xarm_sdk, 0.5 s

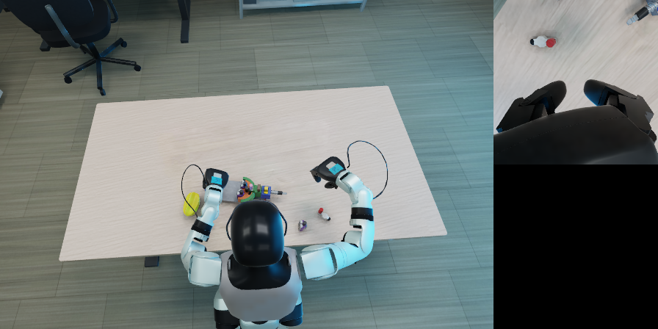R 299 -248 173, 0 0 -100, 70 72 0, 20, tips -11 68 125, -10 95 123, -47 42 56. L 338 142 96, 10 17 -98, 91 -41 2, 11, tips 9 71 124, 9 90 127, 46 40 54. Camera -112 27 1105, 47 -1 -88, -5 -100 -2
right.set_servo_cartesian([299.3, -247.6, 173.4, -179.9, -0.3, 135.9])
right.set_gripper_position(180)
right.move_thumb(-10.6, 68.1, 125.2)
right.move_index(-9.7, 95.4, 123.1)
right.move_middle(-46.9, 42.4, 55.7)
left.set_servo_cartesian([338.3, 142.4, 95.9, 178.7, -11.5, 66.0])
left.set_gripper_position(100)
left.move_thumb(8.9, 71.1, 124.1)
left.move_index(9.4, 90.0, 127.3)
left.move_middle(45.8, 39.6, 54.2)

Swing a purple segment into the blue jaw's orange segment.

right.set_servo_cartesian([299.0, -247.6, 173.3, -179.8, -0.3, 135.9])
right.set_gripper_position(231)
right.move_thumb(-10.5, 69.0, 125.0)
right.move_index(-9.6, 95.3, 123.1)
right.move_middle(-46.9, 42.4, 55.5)
left.set_servo_cartesian([339.3, 141.5, 82.2, 178.6, -12.1, 66.1])
left.set_gripper_position(0)
left.move_index(9.5, 90.3, 127.4)
